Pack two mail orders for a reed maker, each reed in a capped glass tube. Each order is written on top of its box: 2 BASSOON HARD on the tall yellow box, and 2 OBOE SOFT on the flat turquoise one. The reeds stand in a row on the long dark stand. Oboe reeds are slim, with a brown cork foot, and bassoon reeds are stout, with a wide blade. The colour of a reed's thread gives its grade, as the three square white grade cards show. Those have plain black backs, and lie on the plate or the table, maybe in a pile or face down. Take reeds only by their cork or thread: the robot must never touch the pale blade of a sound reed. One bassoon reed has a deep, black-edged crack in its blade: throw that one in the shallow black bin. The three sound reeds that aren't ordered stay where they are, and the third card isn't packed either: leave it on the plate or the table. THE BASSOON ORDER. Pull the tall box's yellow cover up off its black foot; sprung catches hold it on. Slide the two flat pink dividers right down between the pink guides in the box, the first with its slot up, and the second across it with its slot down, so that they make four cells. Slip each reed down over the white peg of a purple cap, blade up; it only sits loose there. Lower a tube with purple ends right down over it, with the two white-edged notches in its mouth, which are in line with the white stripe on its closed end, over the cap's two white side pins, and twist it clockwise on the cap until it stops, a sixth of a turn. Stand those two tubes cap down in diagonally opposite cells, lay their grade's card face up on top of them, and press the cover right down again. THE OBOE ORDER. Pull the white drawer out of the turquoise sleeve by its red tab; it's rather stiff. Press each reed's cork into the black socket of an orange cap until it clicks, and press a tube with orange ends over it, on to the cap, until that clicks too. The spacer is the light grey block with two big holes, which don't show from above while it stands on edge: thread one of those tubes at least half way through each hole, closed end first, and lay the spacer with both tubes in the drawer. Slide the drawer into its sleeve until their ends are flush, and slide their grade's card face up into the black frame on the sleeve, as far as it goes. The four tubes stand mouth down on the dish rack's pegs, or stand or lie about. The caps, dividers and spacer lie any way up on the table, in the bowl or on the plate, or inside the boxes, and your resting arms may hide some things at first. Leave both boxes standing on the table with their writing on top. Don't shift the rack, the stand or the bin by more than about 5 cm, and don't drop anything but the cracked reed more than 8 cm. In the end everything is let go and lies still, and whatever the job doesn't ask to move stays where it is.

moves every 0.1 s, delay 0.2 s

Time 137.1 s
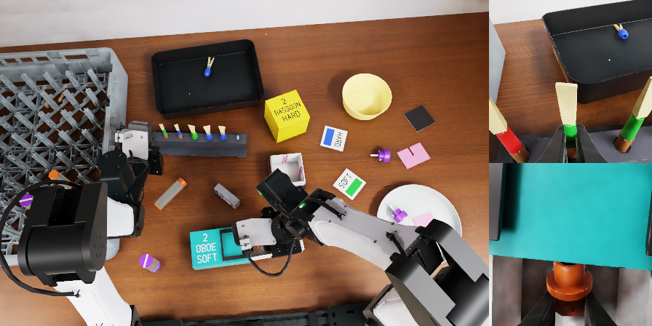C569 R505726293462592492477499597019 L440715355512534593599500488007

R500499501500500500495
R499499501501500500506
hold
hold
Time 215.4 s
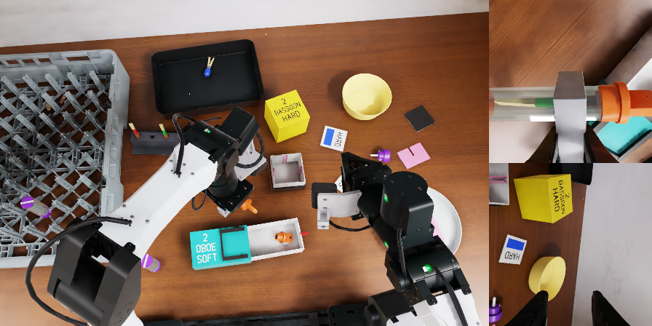C569 R542677322473548583486412546030 L487704311510599495572489431015

L493501510504524499490
L493502510503524499490
L494504511503525499490
L494505509502525499490
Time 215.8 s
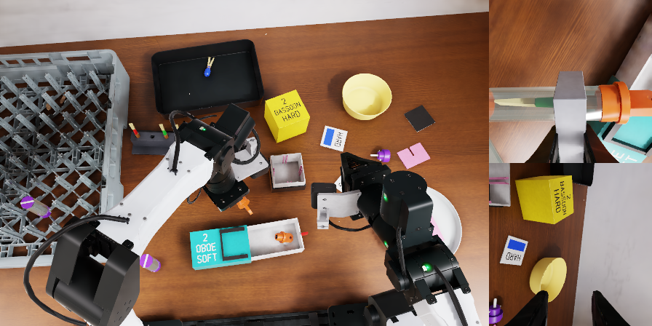C569 R542677322473548583486413546030 L486705314511599496555491417015

L493504508501525500490
L493504509501524501490
L492504510502524502490
L492505511504524503490
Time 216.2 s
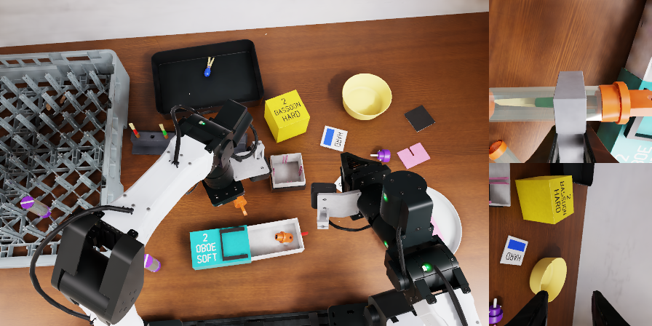C569 R542677322473548583486413546030 L486706316511599495534491406015

L492505511506524503490
L493505510506525504490
L495506509506526505490
L495508509506526505490
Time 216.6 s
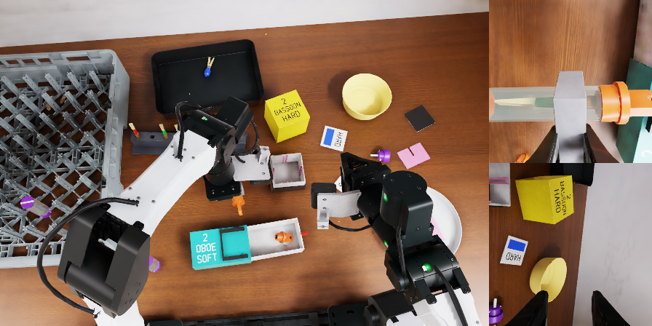C569 R542677322473548583486413546029 L486708318510599495513494401015

L495507510506525505490
L494507509505525506490
L494508509505525506490
L492513507504525507490
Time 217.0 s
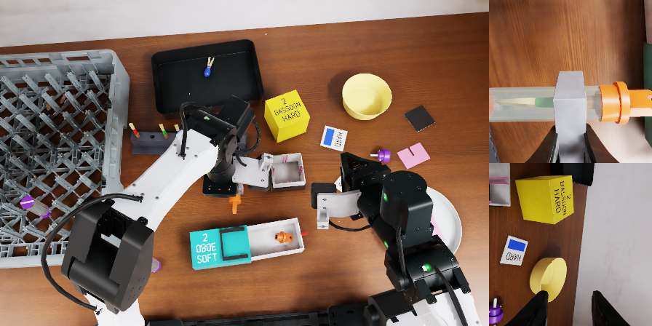C569 R542677322473548583486413546029 L486710320507600497491498400015

L490517503502525507490
L489520501501523508490
L489522500501521507490
L489518497500516507490
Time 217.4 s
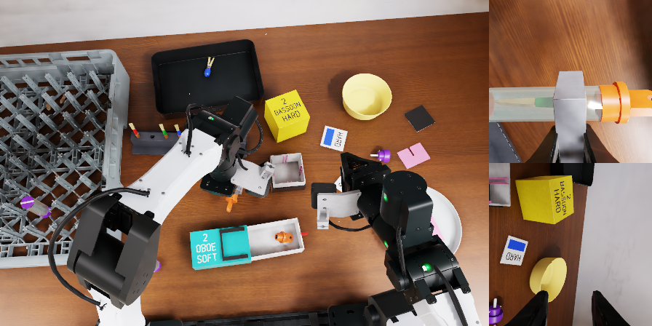C569 R542677322473548583486413546029 L486713323504600500469501405015

L489518494498511506490
L490517494498507506490
L490518493498505505490
L490516493498503505490
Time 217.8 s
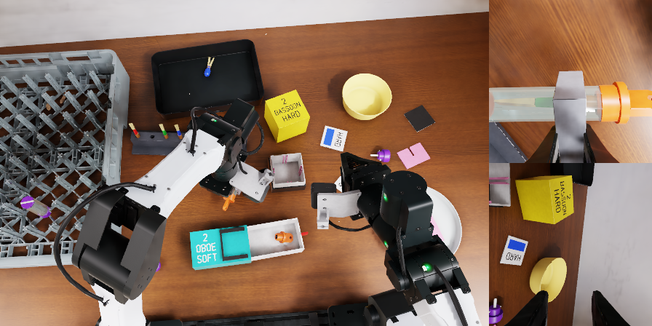C569 R542677322473548583486413546029 L485717324503600501459502409015

L492513495499502504490
L494512497500502503490
L495512498500501502490
L494512496499501503490
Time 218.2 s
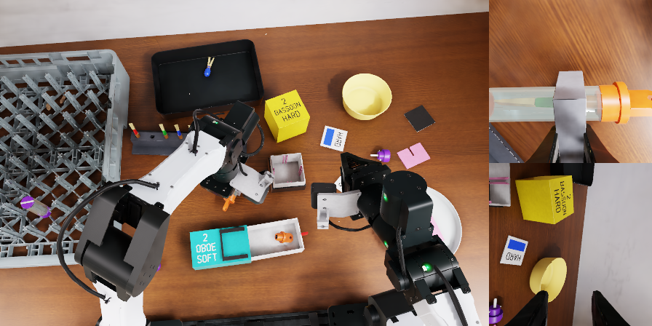C569 R542677322473548583486413546029 L486719325503600503459504409015

L493511494498501503490
L492510493497501504490
L492509492497501504490
L492508493498501504490
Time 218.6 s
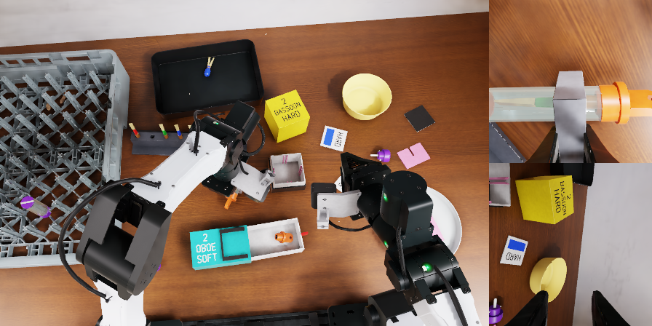C569 R542677322473548583486413546029 L486720326504600503459505409015

L492507493498501503490
L493506494498501503490
L495504496
L496502499
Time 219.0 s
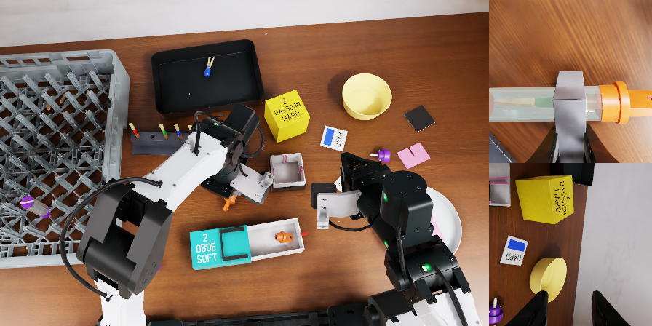C569 R542677322473548583486413546029 L485721324502600502458502409015

L497502499
hold
hold
hold
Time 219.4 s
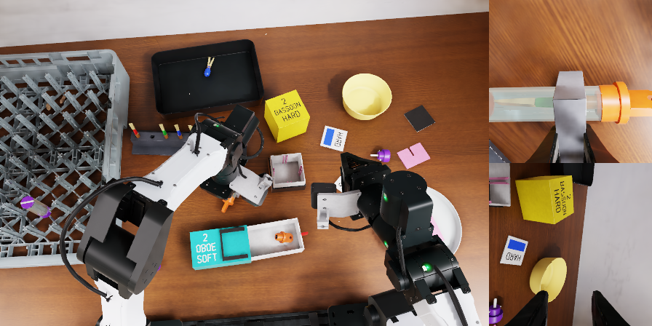C569 R542677322473548583486413546029 L485722324501600502458502409015

hold
R500500500500500500504 L500500500500500500514
L500500500500500500514
L500500500500500500511
hold
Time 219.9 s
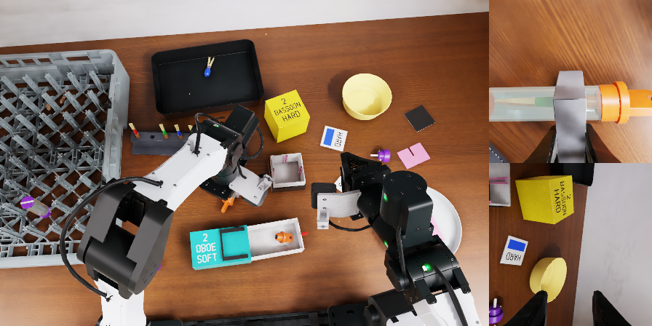C569 R542677322473548583486413546032 L485722324501600501457502410028

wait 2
R493508498494499501500 L502485502501500499500
R487516496489497503500 L504470504503500498500
R485516496488497504500 L506463509505500497500
R481513494487497507500 L505453516508497495500
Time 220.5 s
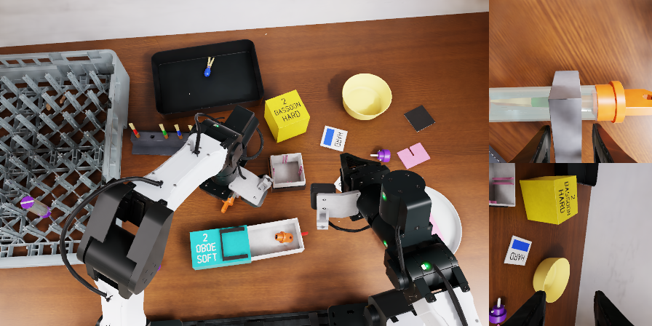C569 R541682322473555579484416552032 L484721322499600498457498410028

R477513491484496508500 L500447516509494495500
R475516489481496508500 L496456512511489492500
R475517487480497508500 L493468511512484489500
R475514485480498508500 L488480507511480489500
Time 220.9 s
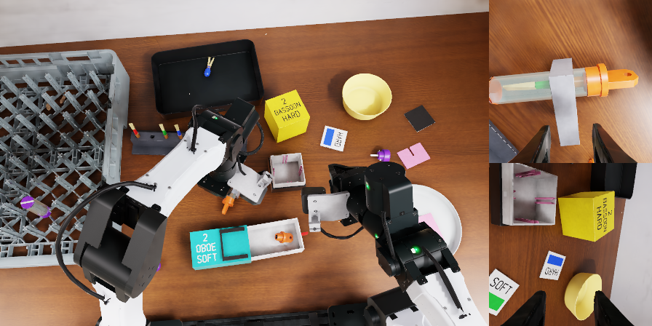C569 R537690319469569566484428568032 L483712324500600501459501409028

R475512484480499508500 L488488504509478488500
R474508484481499509500 L490491505508478487500
R473508482480499509500 L491490506509478486500
R473506480479499508500 L491489507509477486500
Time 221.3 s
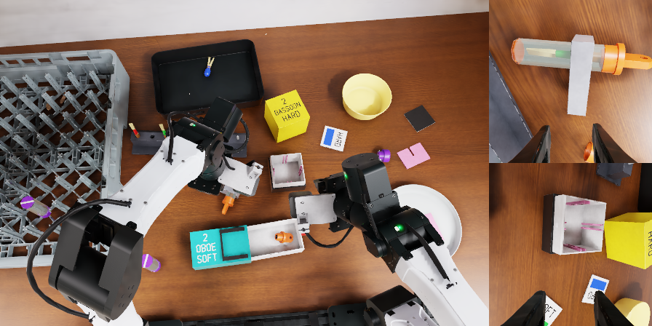C569 R531698313466582546485446583032 L479711326507599513477514404028

R472504480478499508500 L491489507509477485500
R473505480478501507500 L491489509509477484500
R475507478478502506500 L490490509509477484500
R481516475478503502500 L490490509509477483500
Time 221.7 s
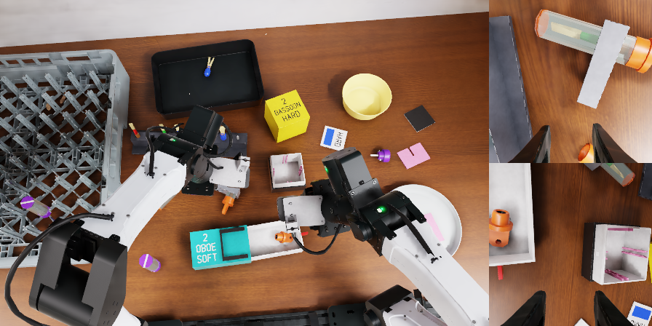C569 R525702306462589525485468594032 L475712328514596525500526403028

R485522474478504498500 L490490509509478483500
R489529478481504496500 L490490509508478482500
R491532482485504495500 L490490509508479482500
R495522487490503497500 L489490509509479482500
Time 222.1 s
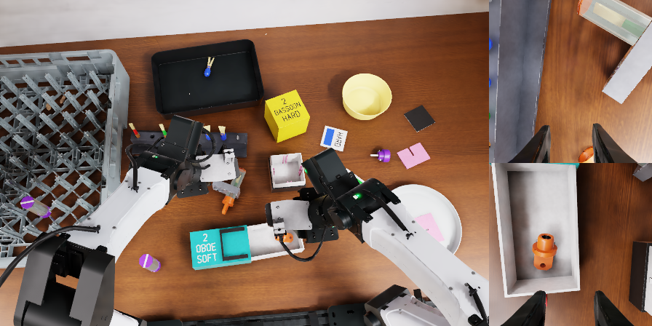C569 R521710299466594504486491599032 L470714331519590538524534409028

R497513490494502499500 L489489509509479481500
R499506492497502500500 L489489508509480481500
R499505492 L489489508509480480500
R499505492 L488488508509481480500
